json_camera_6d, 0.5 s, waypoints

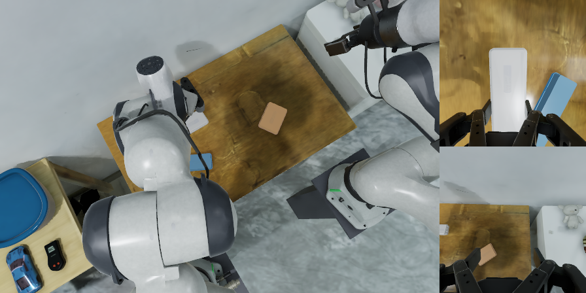R 307 -274 794, -24 -19 95, 84 -53 11, 87. L -133 -62 1079, 11 40 91, 51 76 -39, 56. Camera 1103, 0 -23 -97
{"right": {"position": [0.307, -0.274, 0.794], "rotation": [-0.483, -0.827, -0.288, 0.842, -0.529, 0.107], "gripper": 0.087}, "left": {"position": [-0.133, -0.062, 1.079], "rotation": [0.852, -0.511, 0.118, 0.512, 0.763, -0.394], "gripper": 0.056}}

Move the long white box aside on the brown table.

{"right": {"position": [0.307, -0.274, 0.794], "rotation": [-0.483, -0.827, -0.288, 0.842, -0.529, 0.107], "gripper": 0.087}, "left": {"position": [-0.136, -0.076, 1.098], "rotation": [0.855, -0.506, 0.116, 0.507, 0.766, -0.396], "gripper": 0.016}}
